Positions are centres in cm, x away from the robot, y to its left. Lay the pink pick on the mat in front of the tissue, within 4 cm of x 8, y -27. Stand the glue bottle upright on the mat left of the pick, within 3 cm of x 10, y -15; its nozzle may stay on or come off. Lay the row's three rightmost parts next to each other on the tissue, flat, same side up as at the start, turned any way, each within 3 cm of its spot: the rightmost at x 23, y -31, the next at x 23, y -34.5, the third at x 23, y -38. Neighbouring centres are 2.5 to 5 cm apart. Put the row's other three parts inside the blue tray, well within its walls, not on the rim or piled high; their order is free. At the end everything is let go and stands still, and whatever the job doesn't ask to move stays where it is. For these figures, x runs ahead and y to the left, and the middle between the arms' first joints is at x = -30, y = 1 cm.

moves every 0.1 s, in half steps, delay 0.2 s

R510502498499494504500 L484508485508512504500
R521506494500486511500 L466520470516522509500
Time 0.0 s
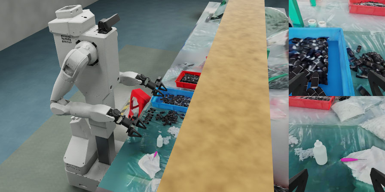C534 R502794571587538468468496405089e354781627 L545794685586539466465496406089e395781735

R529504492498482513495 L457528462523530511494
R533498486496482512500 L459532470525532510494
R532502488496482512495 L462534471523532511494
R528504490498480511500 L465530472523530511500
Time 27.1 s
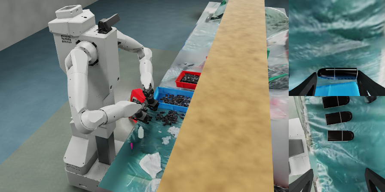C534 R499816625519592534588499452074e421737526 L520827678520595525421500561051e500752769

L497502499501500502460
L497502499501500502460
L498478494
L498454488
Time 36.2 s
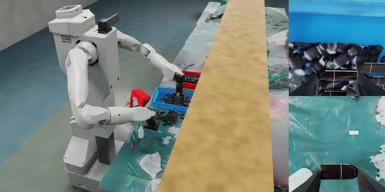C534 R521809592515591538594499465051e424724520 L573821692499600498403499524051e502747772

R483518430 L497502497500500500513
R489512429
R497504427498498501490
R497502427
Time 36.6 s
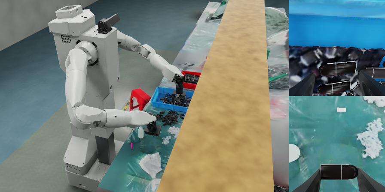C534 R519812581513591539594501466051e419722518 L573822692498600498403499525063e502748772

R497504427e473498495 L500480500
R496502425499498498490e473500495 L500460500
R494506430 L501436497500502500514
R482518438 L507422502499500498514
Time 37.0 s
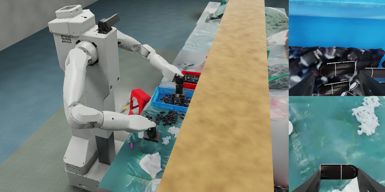C534 R521811565514591538595499468051e415721517 L571819691497600498403498526066e503746773

R487514458 L510434503499500498508
R492516454500498500490 L506442504499500498514
R491520446 L499444503500500500513
R490536444 L497462499500500500508
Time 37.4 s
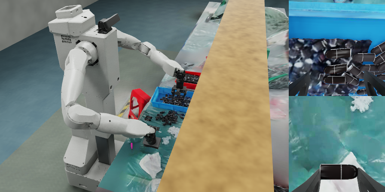C534 R518814555513591539595499469051e412720516 L573805691499600497403499526085e504742775

R487550452 L500484500
R490548478
R494540496
R503518508502498499515
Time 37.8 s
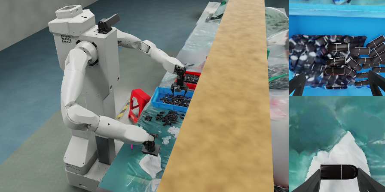C534 R515822544513592537594500467051e412721517 L573802691499600497404500526089e505740776

R505506513502498499515
R505500507501498497514
R503498503
R503498503
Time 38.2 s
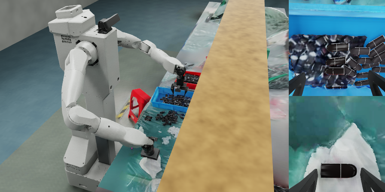C534 R515824545513592538595500468064e412723517 L573802691499600497403500526089e505740776

R504500505
R503500503
R503476509
R506452517
R515446537
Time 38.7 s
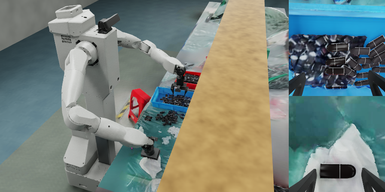C534 R515824546513592538595500468064e412722517 L573802691499600497403499526089e505740776

R521450546e503502501
R525462557e510512505
R519480570
R506500576
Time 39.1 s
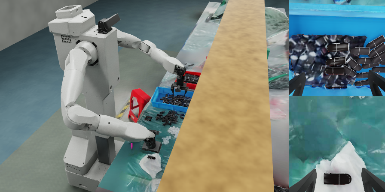C534 R521812553516591538594497467064e413722517 L573802691499600497403499526089e505740776

R509502584 Le507488502
R516496579500500500505 Le507488502
R515496577500500500505 L503496501
R511498577 L509492501
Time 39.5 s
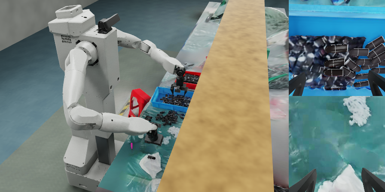C534 R522812567514592537594499467066e416724518 L571804691497600498404498526089e505740776

R510500579
R505500579e522532520 L496506499
R504500582e520534520 L498504501
R498504582
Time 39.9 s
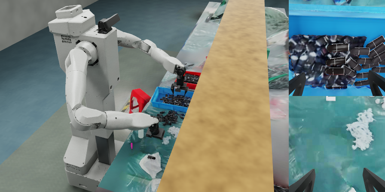C534 R525811581514592537594499467068e421728521 L572802691498600498403499526089e506739777

R493506581
R495502580501498502505
R495502580501500502505
R493502581
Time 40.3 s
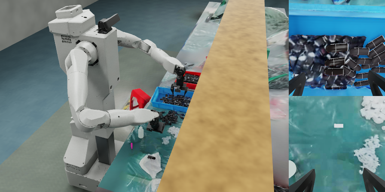C534 R525812597514592537594499467071e426734525 L572802691499600498403499526089e506739777

R487502581
R484500578
R484500578
R479500578 Le505490502
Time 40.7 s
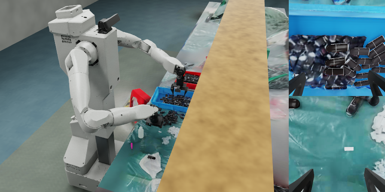C534 R523812611514592536594499467072e429738529 L572802691498600498403499526089e506738777

R475500579 Le505490502
R470502577 L503496501
R470504575 L502496499
R479504548
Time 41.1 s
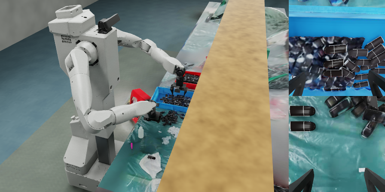C534 R519812625514592536594499467072e432743533 L572802691498600497403499526089e506738777

R479504542 L496504499
R479506537
R476506540
R482506528
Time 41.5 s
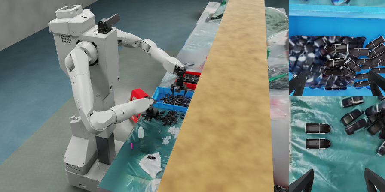C534 R516813633514592537594499467072e433747536 L572802691498600497403499526089e506738777

R484506525e508500504
R486508520500502500500e508496499
R485508518
R495500515
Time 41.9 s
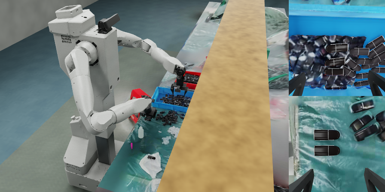C534 R510816638512592537594501466072e432749537 L572802691498600498403499526089e506738777

R495500515
R492504513
R492504513e510494498
R490504514e512490498
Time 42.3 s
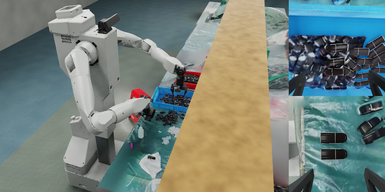C534 R511816640514592537594500466072e433749538 L572802691498600498403499526089e506738777

R490502512
R504494505
R509494501
R504496501
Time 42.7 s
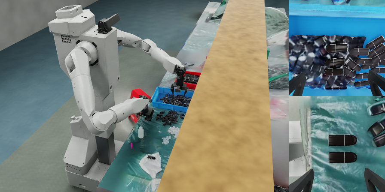C534 R508818642512592537594502466072e434748538 L572802691498600498403499526089e506738777

hold
hold
R506512504
R510526509
R509536514501500497500
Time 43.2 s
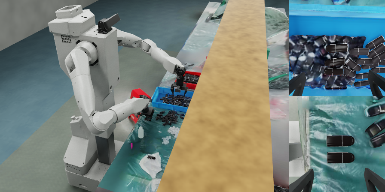C534 R509818643513592538594501466072e435749539 L572802691498600498403499526089e506738777

R508540510
R502540512e515504512
R499540515e517504513
R500520511
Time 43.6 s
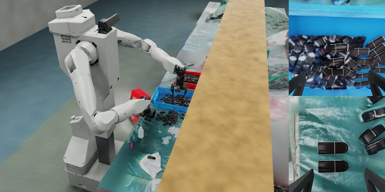C534 R511824644515592537594498466072e436750541 L572802691498600498403499526089e506738777

R508504504
R506504500
R504506499500500500460
R502504499500500500460
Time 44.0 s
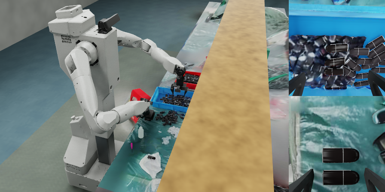C534 R510827646513591538594501466072e437751542 L572802691498600498403499526089e506738777

R500502500500500500460
R498502501500500500460
R498502501500500500460
R500502500500500500460
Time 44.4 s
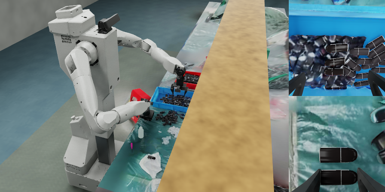C534 R510827646513591538594500466051e437751542 L572802691498600498403499526089e506738777

R499476498
R500452500
R502460499
R504478499e509484490
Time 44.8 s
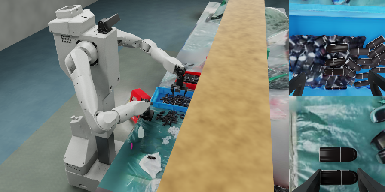C534 R511823647514591538594499467051e438750542 L572802691498600498403499526089e506738777

R496498495e506490494
R495502493
R501500496
hold
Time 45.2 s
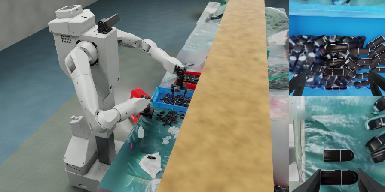C534 R511821647514591538594500467051e439749541 L572802691498600498403499526089e506738777

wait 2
R506490476
R513482453
R520476431
R523474424
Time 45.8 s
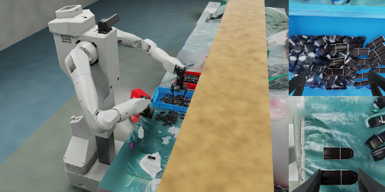C534 R511820644513591539594501467051e438746539 L572802691498600498403499526089e506738777

R520474425
R517476428
R514478427
R513480425497498499490
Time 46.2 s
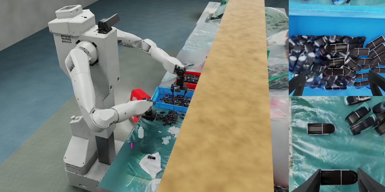C534 R516815628514591539594500466051e435738531 L572802691498600498403499526089e506738777

R509482424
R511482424
R511484424
R508488421
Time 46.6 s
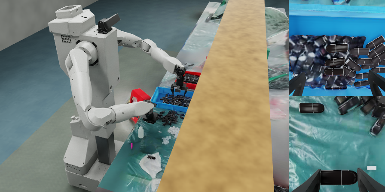C534 R516811617513591539595500468051e431732526 L572802691498600498403499526089e506738777

R506490421
R504490422e463484481
R503490420e462488484
R503492420
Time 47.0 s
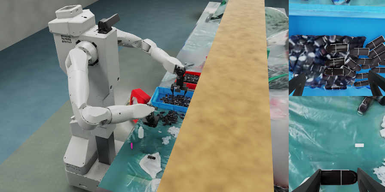C534 R519807600514591538595499468051e425726521 L572802691498600498403499526089e506738777

R493500422
R495500421
R497498422
R499498422498500501490
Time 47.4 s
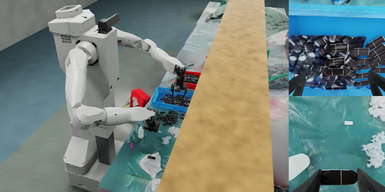C534 R517808588513591539595500468051e419723519 L572802691498600498403499526089e506738777

R499500422
R497502422
R494504424e473496495
R493506422e473500495
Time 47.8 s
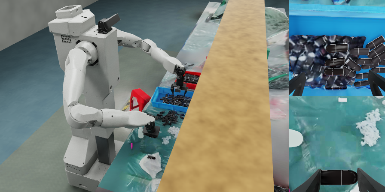C534 R517807572513592538595500469051e414719516 L572802691498600498403499526089e506738777

R496510423
R482522426
R482526428
R487526428501500502490
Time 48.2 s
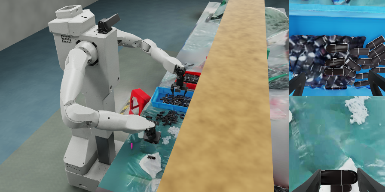C534 R517808557514591538595499468051e411718515 L572802691498600498403499526089e506738777

R488532432
R486540437
R485552448
R488560460
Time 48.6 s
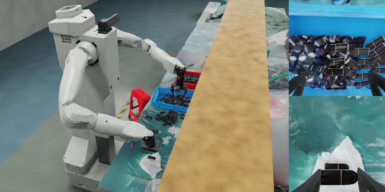C534 R516814544514591538595499468051e409719515 L572802691498600498403499526089e506738777

R493554479
R497542499
R503522508500498500515e503520508
R503508508500498500515e500516506
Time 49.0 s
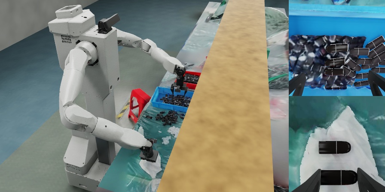C534 R514823538513592537595499467051e409721516 L572802691498600498403499526089e506738777

R498506507500498500514
R491508505
R497504503
R497504503
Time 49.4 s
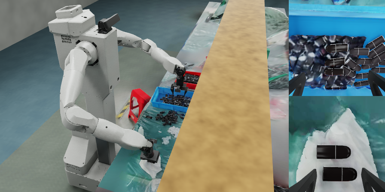C534 R514823539514592537595499468064e409723517 L572802691498600498403499526089e506738777

hold
R502480512
R504458524
R509448543
R512450551
R518456555
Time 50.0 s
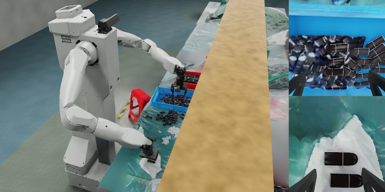C534 R513819546512592537595501469064e409722517 L572802691498600498403499526089e506738777

R515464565
R512472570
R512474570
R513478572
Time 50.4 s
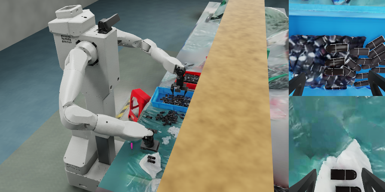C534 R514813555512592536595500468064e409721516 L572802691498600498403499526089e506738777

R515478576
R515480577502500499505e515522512
R513482576502500499505e515526512
R509486578
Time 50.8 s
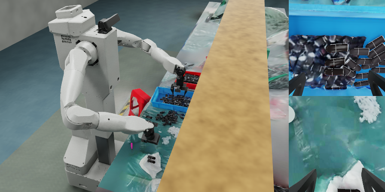C534 R518807569513592537594499467067e412723517 L572802691498600498403499526089e506738777

R497500580
R499498581
R507492578
R505492579
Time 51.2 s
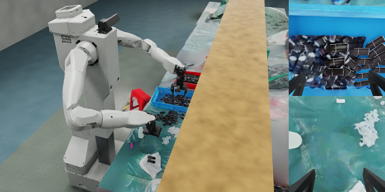C534 R519807583513592537595500467068e416727520 L572802691498600498403499526089e506738777

R504494577
R501496580
R499498581
R498500582502498499505
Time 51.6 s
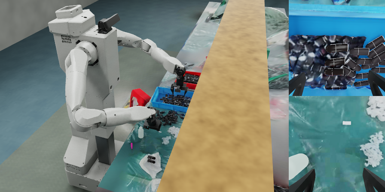C534 R520806597513592536595499468068e421731523 L572802691498600498403499526089e506738777

R499500579502500499505
R499502579
R495504580
R495504580
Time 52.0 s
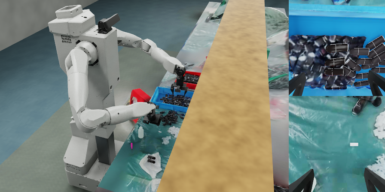C534 R519807611514592536594499467072e426736527 L572802691498600498403499526089e506738777

R493504581
R492506579
R491510580
R488512579
